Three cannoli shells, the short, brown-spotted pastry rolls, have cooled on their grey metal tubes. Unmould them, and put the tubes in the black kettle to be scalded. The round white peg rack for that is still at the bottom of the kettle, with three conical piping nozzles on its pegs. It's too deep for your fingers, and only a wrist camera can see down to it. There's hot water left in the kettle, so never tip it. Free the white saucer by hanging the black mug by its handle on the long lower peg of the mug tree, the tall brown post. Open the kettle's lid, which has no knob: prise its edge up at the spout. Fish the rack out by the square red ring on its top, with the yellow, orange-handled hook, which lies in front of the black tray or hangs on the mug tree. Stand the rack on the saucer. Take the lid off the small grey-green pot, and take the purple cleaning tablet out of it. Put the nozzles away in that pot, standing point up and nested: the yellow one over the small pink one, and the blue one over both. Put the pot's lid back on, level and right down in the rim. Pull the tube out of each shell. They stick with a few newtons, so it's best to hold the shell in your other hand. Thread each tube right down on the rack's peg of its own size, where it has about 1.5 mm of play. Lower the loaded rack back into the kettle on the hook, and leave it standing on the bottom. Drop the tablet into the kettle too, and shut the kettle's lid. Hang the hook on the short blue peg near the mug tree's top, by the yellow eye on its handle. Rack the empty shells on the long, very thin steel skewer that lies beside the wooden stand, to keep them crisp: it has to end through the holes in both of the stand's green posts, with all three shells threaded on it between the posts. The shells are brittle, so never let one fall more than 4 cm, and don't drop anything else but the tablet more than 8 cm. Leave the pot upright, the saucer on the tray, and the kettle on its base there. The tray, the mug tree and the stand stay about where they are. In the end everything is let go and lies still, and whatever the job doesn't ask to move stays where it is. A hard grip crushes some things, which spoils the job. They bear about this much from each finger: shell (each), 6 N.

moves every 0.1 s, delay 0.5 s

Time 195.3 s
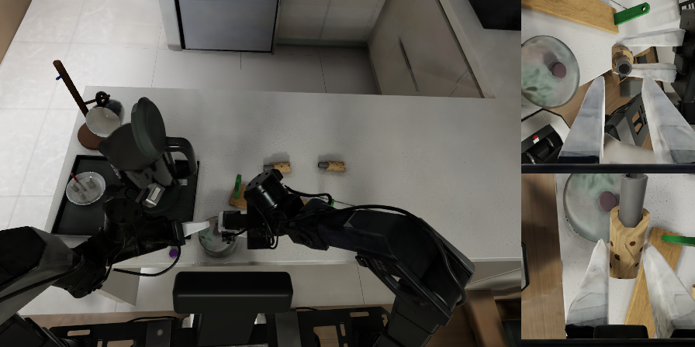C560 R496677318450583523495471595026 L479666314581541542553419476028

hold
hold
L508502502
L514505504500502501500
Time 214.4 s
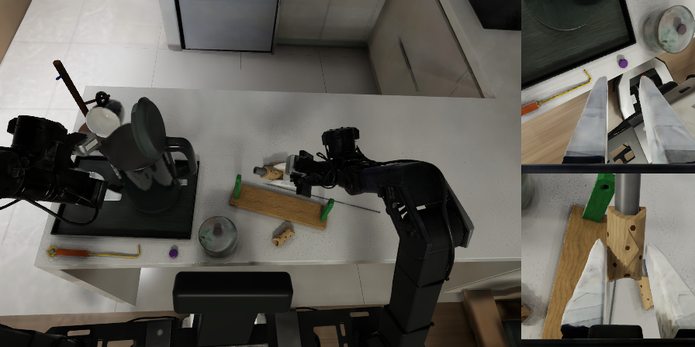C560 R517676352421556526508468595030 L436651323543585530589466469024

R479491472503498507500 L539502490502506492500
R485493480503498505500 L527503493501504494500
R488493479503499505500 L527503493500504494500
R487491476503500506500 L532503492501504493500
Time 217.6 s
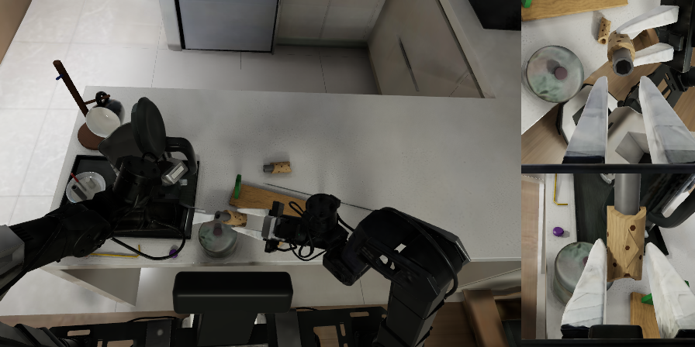C560 R495665318407527526514461591030 L483653315575561527565442452026

L507504502
L506505501
L505505501
L504504500
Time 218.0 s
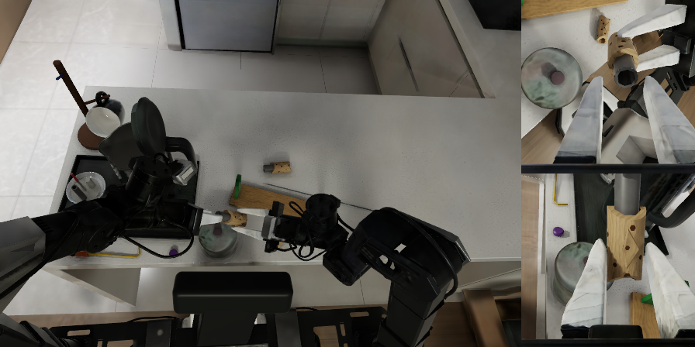C560 R495665318407527526514461591030 L486657315575562524564441451031

L502502500
hold
hold
hold
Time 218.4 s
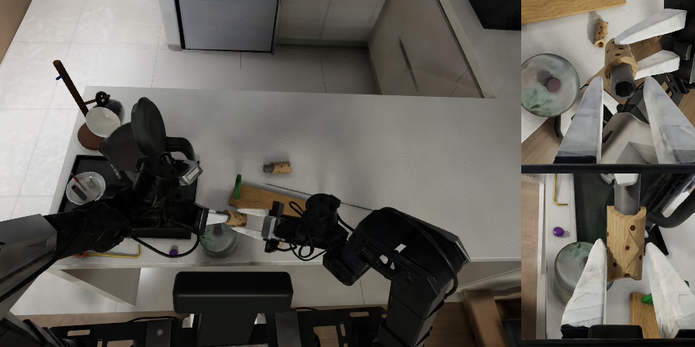C560 R495665318407527526514461591030 L489658316575561524564441450031

L501499500500500500478
L501500500500500500478
L500500500500500500488
L500500500500500500492
L500499500500500500492
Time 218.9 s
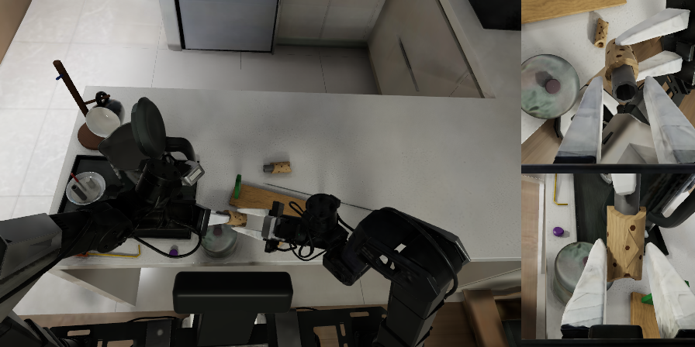C560 R495665318407527526514461591030 L489659316575561524564441450031

L500499500500500500492
L496495500
L492491500501500499490
L484484498
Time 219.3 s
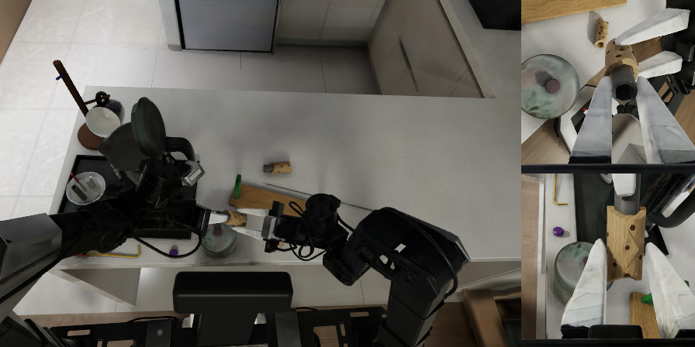C560 R495665318407527526514461591030 L489659316575561524564441451018

R501501502 L477478498
R501502502 L474475498
R501501502 L474474498
L477478499501500500490
L478482501502501501490
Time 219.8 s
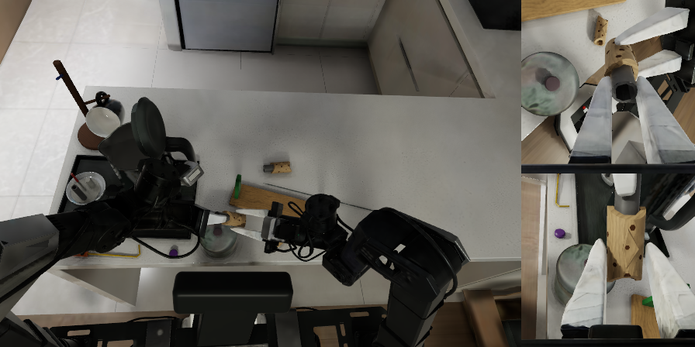C560 R495665317407526525513461591030 L487657315576561523563441450018

R503506503500499495500 L472489505503504505490
R507513507499498490500 L465494507503506508490
R505507507499499494500 L475495507501503504490
R503502507499500496500 L475495507502503504490
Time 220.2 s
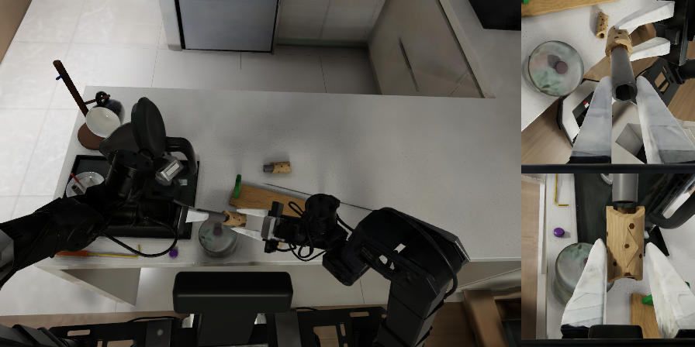C560 R495665317407527526514461591030 L478649314575562523564441450018

R504507504499499494500 L469497507503507507490
R505508505499498492500 L463496509503506509490
R505509506499499492500 L462496510503506509490
R505508507499499493500 L461497509503507509490
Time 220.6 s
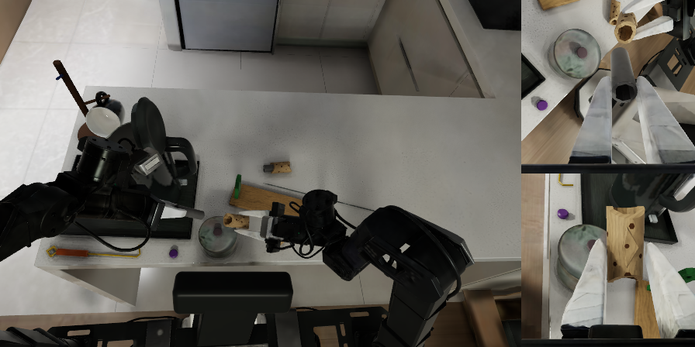C560 R497670319410537524509463592030 L467647315572567520564448444018

R505510507499499493500 L461497510503506509490
R505511507498499492500 L462498511503506509490
R505511506498499492500 L462499512503507509490
R505511505498499492500 L463500512503506508490
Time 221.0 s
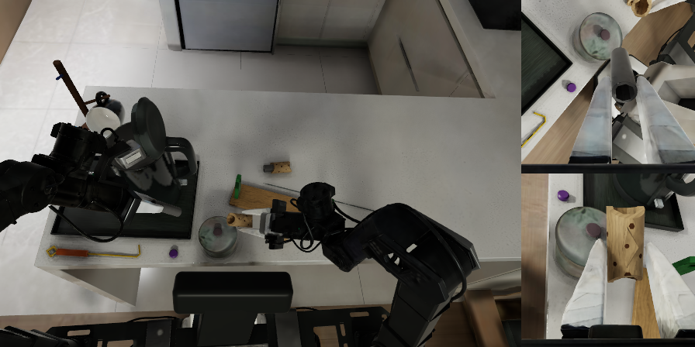C560 R499674320414547521504464593030 L455646316565574515562459433018

R505511506498499492500 L463503514503506508490
R505511506498498492500 L463504514503507509490
R505511506498499493500 L465505515503507509490
R505511506498499493500 L467507517503507509490
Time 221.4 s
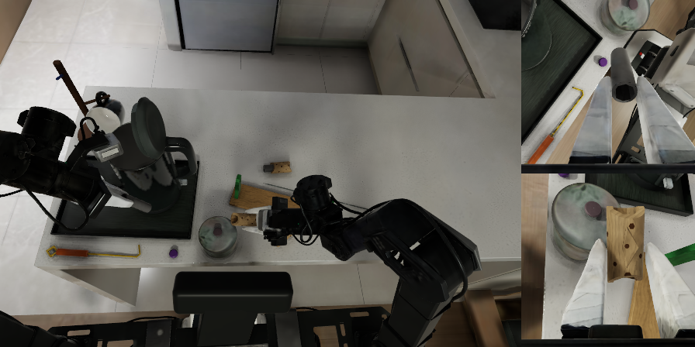C560 R502679322419556519499466594030 L440646318557582511557470424018

R506511506498498492500 L467509518503507509490
R506511506498499492500 L467510519503507508490
R505511506499499492500 L468512520503507508490
R504511505499498492500 L469514521504507509490
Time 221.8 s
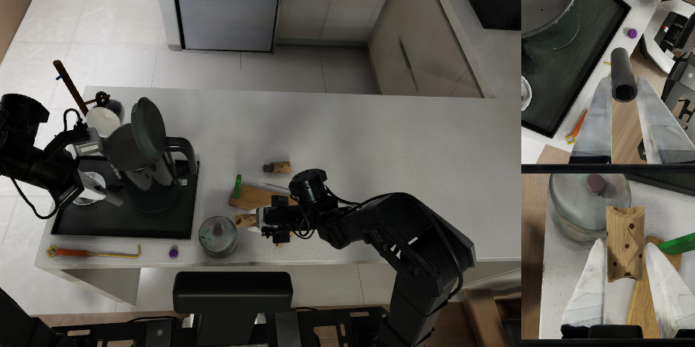C560 R504684324426565516494470595030 L426648323547588508551480416018

R504511505498498493500 L470515522504507509490
R502506504499499496500 L480509515502504505490
R503507504499500495500 L480509516502504505490
R504510504499499494500 L475512519504507507490
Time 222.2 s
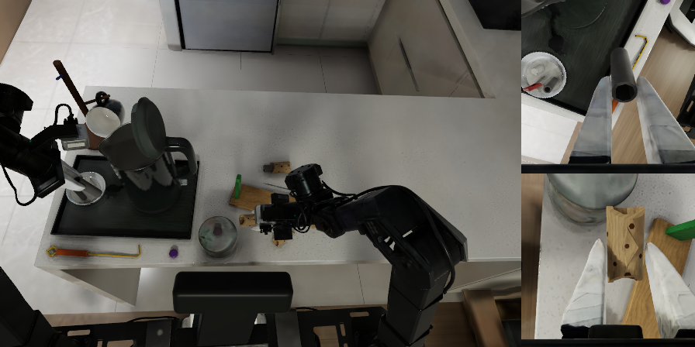C560 R507689326434574513489473596030 L414652330537593507542490410018

R504512505498498493500 L471514523505507508490
R502509503498499495500 L479511516503504505490
R502510504499499495500 L480511516502504506490
R504513504499498494500 L475512519503507508490
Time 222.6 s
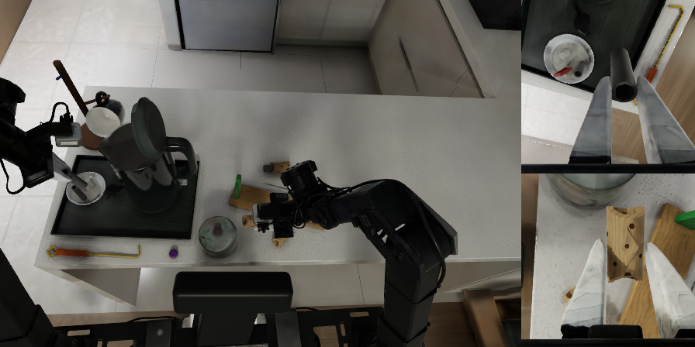C560 R509692327440579511486476596030 L405657336528596507534497406018

R504515505498498493500 L472513521504507508490
R503518502498499495500 L475517519502506506490
R501519501 L480516515500505505490
R501515499 L486512510500503504490
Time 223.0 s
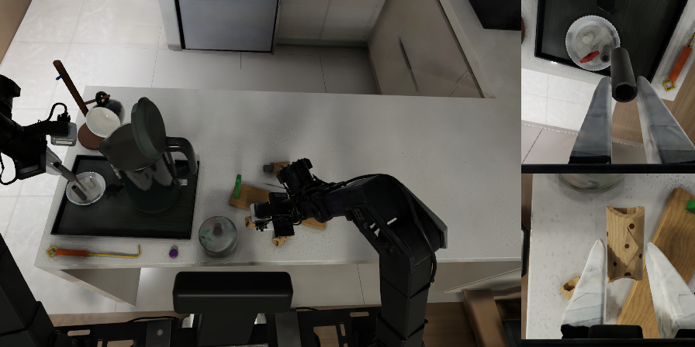C560 R511696328447584508483479596030 L396662342520598509525503403018

R502513498 L495512505498501501490
R501510499 L500512503496501500490
R500509500 L502511502496501500490
R500507499 L502510502497501499490
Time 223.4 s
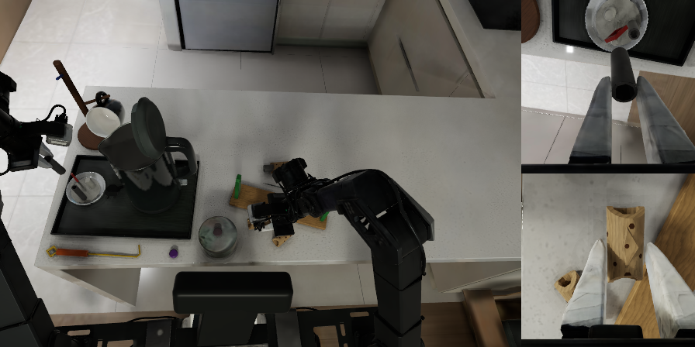C560 R511702330452588507480482596030 L387668350511599510515508401018

R500505499 L502507501
R500503499 L501505501499500500490
R500503499 L501506500
R500503499 L502507500499500499490
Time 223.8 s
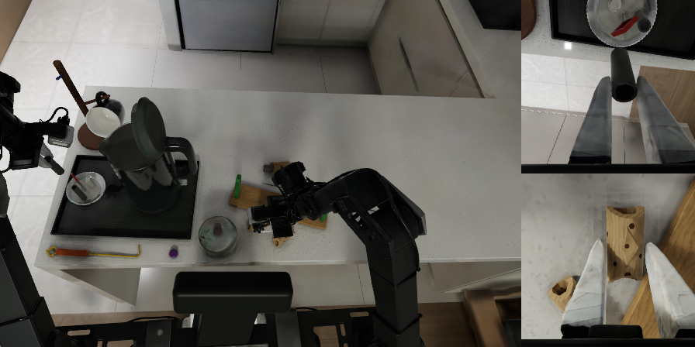C560 R512707330452588506480482596030 L386673351510599505514504401018

R500503499 L501508499
R500503499 L500505500499500500490
R500502499
R500501499
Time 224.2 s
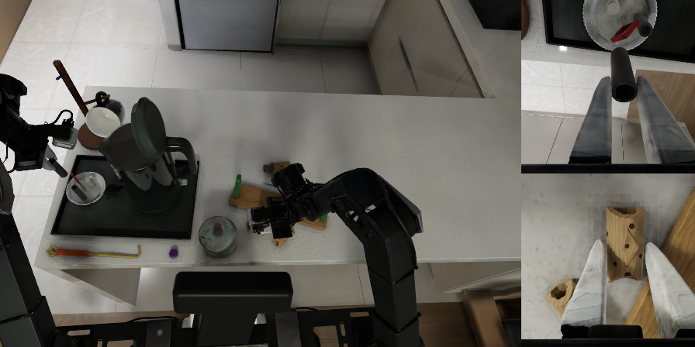C560 R512708330453588506480482596030 L386675351511599504513502401018

R500501499
R500501499
R500501499
hold
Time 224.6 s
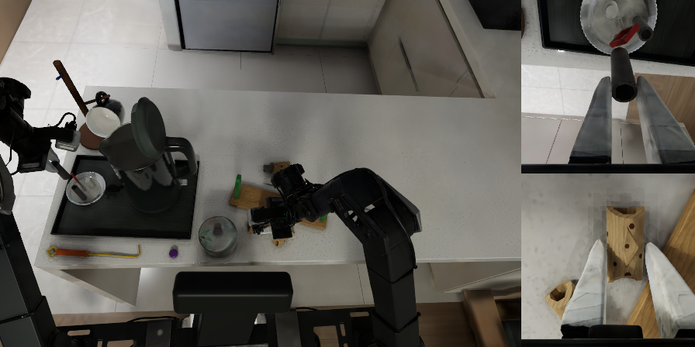C560 R512708330452588507480482596030 L386678351511599502513501401018

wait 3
R501500499500500499515 L499501499499500501506
R501499499500500499515 L499502499
R500498499500500500509 L499506500500500501500
R500497501 L499511500
R503488501 L500516499
R506480502 L500517498
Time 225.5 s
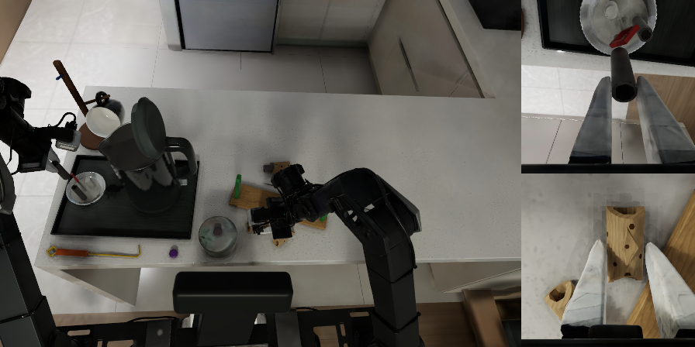C560 R512709330453588506480482596035 L386677351511599502513500401018

R510471504 L500515498
R512468506503501502500 L500514498
R513474515503501502500 L500511499
R514482523 L500509499
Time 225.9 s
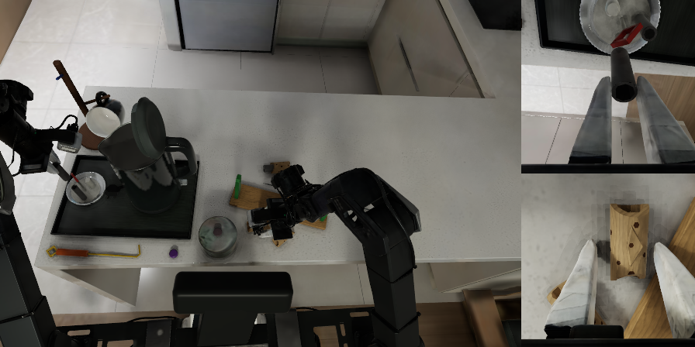C560 R513709329454589505479484596044 L386681351510599502513501401019

R514490534503502500500 L500507498
R515495538503503500500 L500507498499500501500
R513497539503502501500 L500506498
R514497539502502501500 L501507500
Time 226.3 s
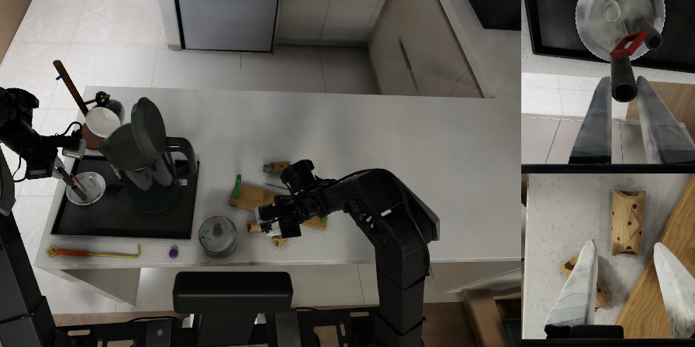C560 R518700329453588505479483596044 L386687351510599502513500401019

R514496540503503500500 L501509499
R514496540503503500500 L501510499
R513495539503502501500 L500510499
R514496539503502501500 L500511499
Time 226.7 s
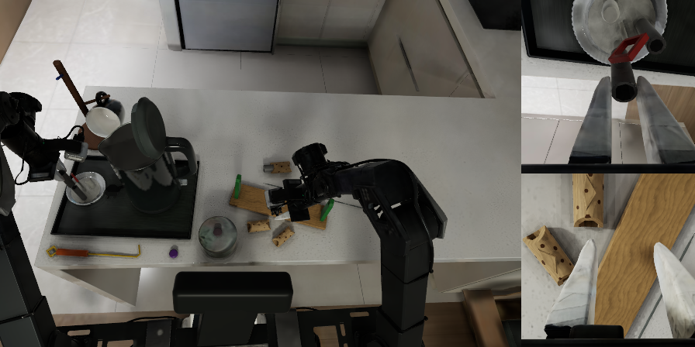C560 R523698341453588508480480596044 L386689351509600501513500401019

R513496537503502500500 L500511499
R509496526503501500500 L500509498
R507496521 L500506498
R507496519502501500500 L500504499
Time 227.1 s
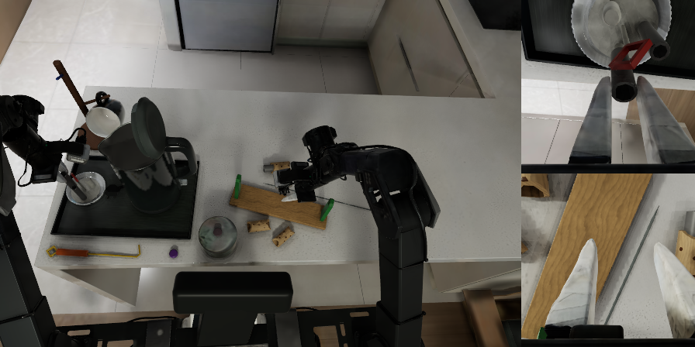C560 R528698355453588511482479596044 L386691351509600502513501401019

R506496520 L500504499
R505497517 L500504499
R504496514 L500504499
R504496512502501501500 L500504499
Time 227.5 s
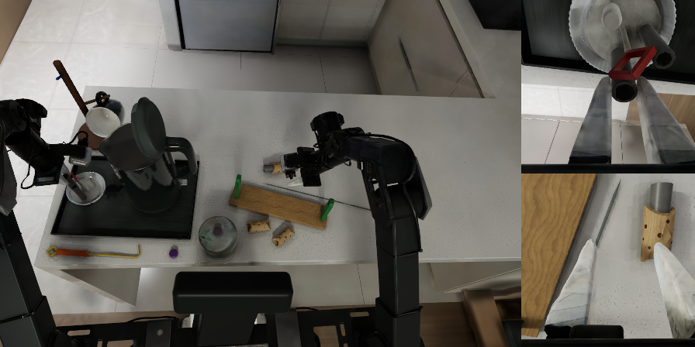C560 R532697365454588513483477596044 L386694351509600502513501401019

R504496511 L500503499
R504496510 L500503499
R503496510 L500503499
R503496509 L500503499
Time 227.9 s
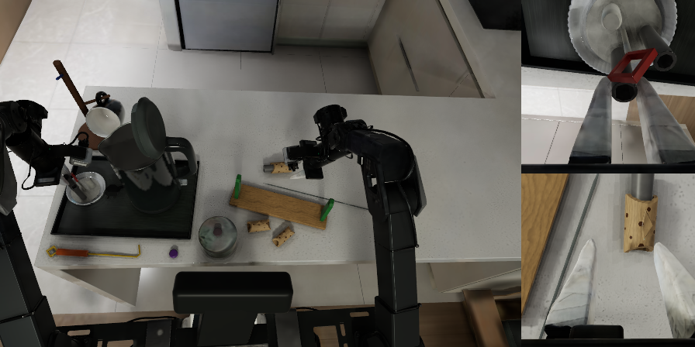C560 R534697370454588514484476596044 L386695351509600502513501401019

R502497507 L500503499
R501497504 L500501499
R500496503
R500496502
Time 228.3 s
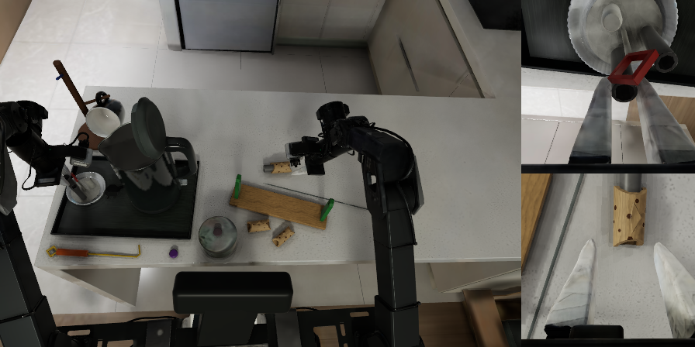C560 R535697373454587515484475596044 L386695351509600502513501401019

R500496502
R500496502
R500497502
R500498502
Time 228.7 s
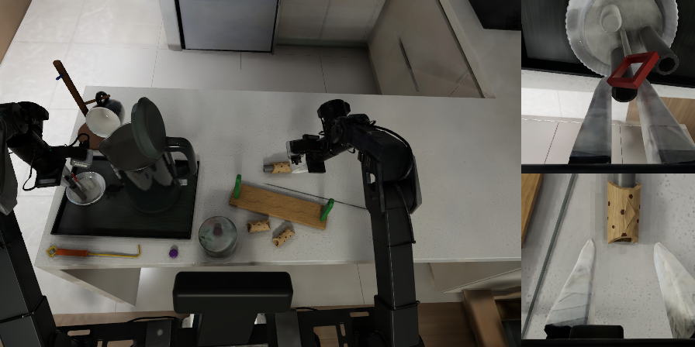C560 R535697374454587515484475596044 L386696351509600501513500401019

hold
hold
hold
R494509500
R490517501
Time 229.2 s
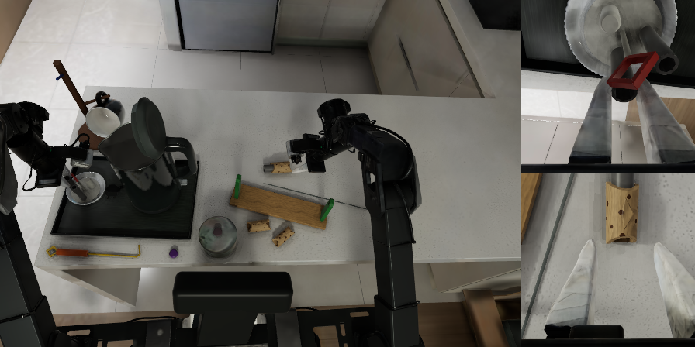C560 R535697375453587516484474595044 L386696351509600501513500401019

R488521500
R488522496498500499500
R492516497
R493511499
R494509501
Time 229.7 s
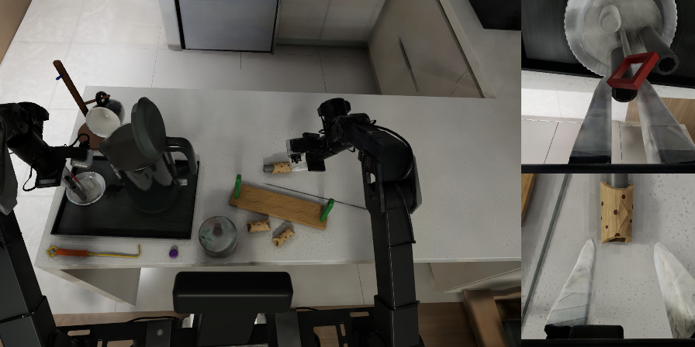C560 R534697377453586518485472595044 L386696351509600501513500401019

R494509501
R494509501
R494508502501500500500
R494507503
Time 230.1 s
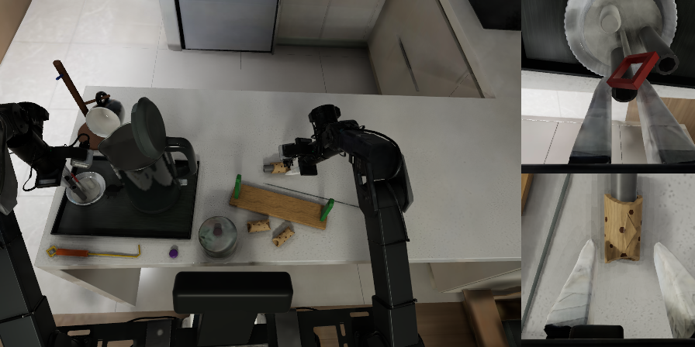C560 R531704376453587517485474595044 L386696351509600501513500401019

R496506501
R498505499
R499503499
hold
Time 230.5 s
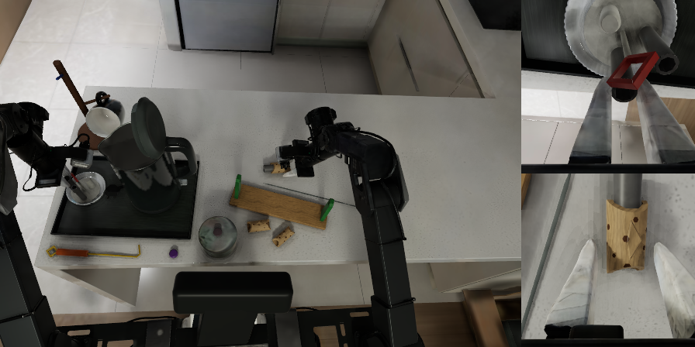C560 R529706377453587517485473595044 L386696351509600501513500401019

R499502499
R499501499
R499501499
hold
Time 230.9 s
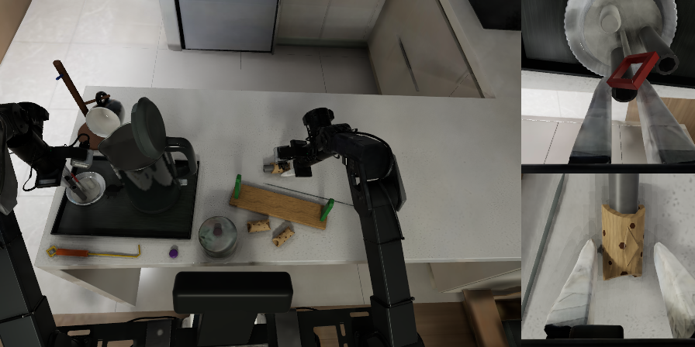C560 R529708377453587517485473595044 L386696351509600501513500401019

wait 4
R500500500500500500495 L500500500500500500514
R500500500500500500495 L500500500500500500509
R500500500500500500495
R500500500500500500495
R499500500500500500495
R500500500500500500495
R500500500500500500495
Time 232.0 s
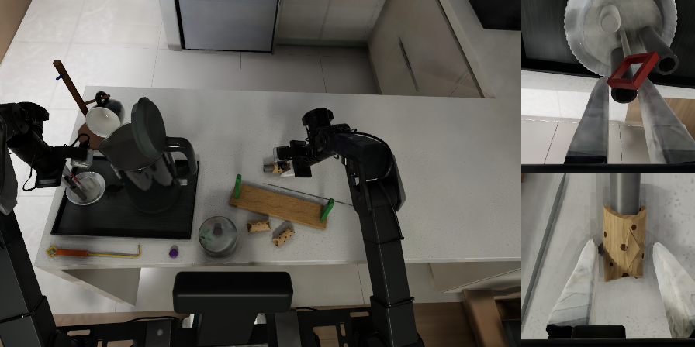C560 R528708377453587517485473595040 L386696351509600501513500401028

hold
hold
hold
R500490500500500500508
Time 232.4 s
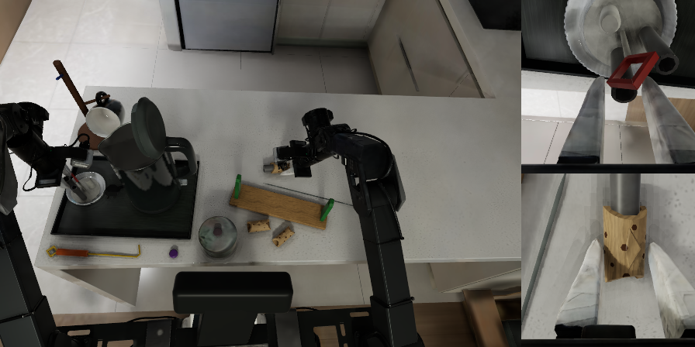C560 R528708377453587517485473595034 L386696351509600501513500401028

R500481499 L500499500
R499476499 L500485500
R497472501 L500472501
R496476498502500502500 L501463503
R496480495502500503500 L502462502502499499500
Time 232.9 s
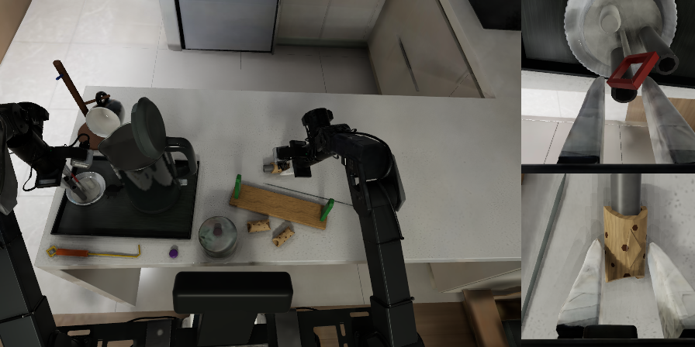C560 R528708377454587516485474595034 L386696351509600501513500401028

R494482489501500503500 L510467492501497496500
R492484486501500504500 L516471484499495494500
R491485486502500504500 L517476480498495494500
R492486486502500504500 L520479478498494493500
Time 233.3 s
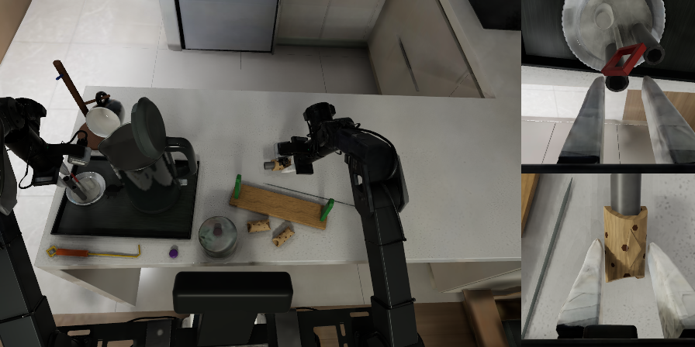C560 R528700376453587517485474595034 L386689350509600499513498401028

R492486484502500504500 L522481475497493492500
R491485483502500504500 L524480473496494492500
R494489488501499503500 L516486482498496495500
R493488487502499503500 L518489484498495494500
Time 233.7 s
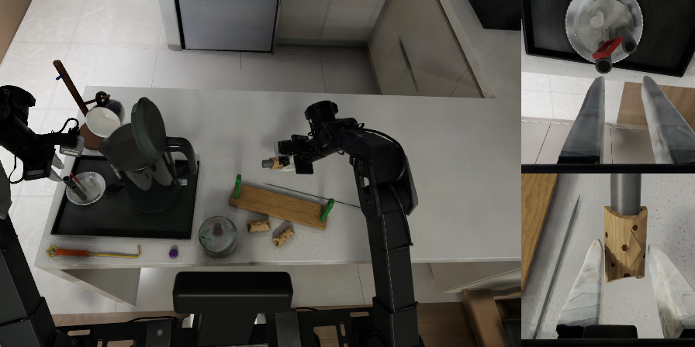C560 R526694372449584518487471595034 L391677346515599500519497402028

R491488484502500504500 L524488481497493492500
R489485479502500505500 L529487477497493491500
R487483479503499506500 L532487478497493490500
R488484478503500506500 L533490479497492490500
